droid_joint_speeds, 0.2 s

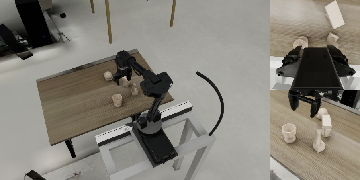R joints 5 -13 30 1 72 -1, 235 22 135, 4 1 -100, 9 -100 0, 51. Camera -469 300 969, 57 -28 -77, -44 -90 0

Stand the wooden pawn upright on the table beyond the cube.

[-0.47, 0.00, 0.00, 0.00, 0.03, -0.13, 0.00]
